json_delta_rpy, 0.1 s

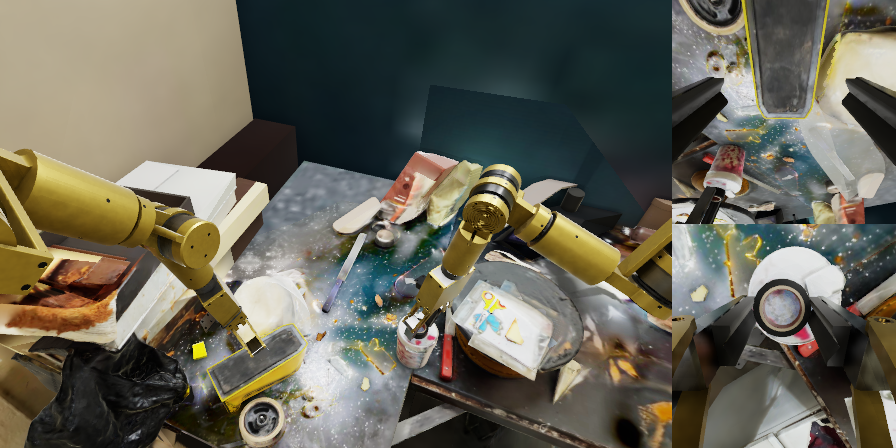R 473 -143 135, 13 11 -99, 60 -80 -1, 42. L 416 206 167, 16 -21 -97, 80 60 0, 89. Camera -28 28 879, 75 2 -66, 3 -100 0

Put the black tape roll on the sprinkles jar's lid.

{"right": {"position": {"x": 0.9, "y": -0.6, "z": -2.8}, "rotation": {"roll": -0.2, "pitch": -0.2, "yaw": -0.9}, "grip": 0.35}, "left": {"grip": 1.00}}
